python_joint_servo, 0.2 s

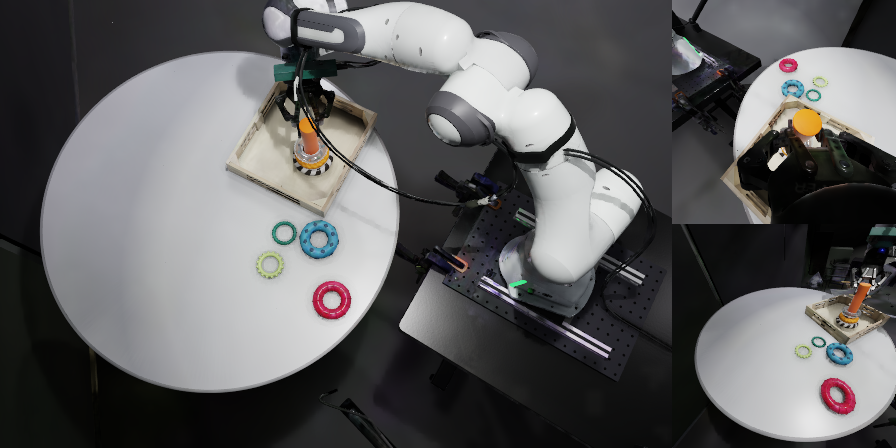R joints -12 48 1 -73 29 84 38, 602 21 165, -44 58 -69, 81 59 -2, 39. Camera 237 503 1419, 15 -25 -96, -86 -52 0
arm.servo_j([-0.201, 0.841, 0.018, -1.279, 0.498, 1.467, 0.660])
arm.gripper.move(0.039)

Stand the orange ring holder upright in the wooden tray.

arm.servo_j([-0.198, 0.848, 0.020, -1.266, 0.496, 1.486, 0.646])
arm.gripper.move(0.025)
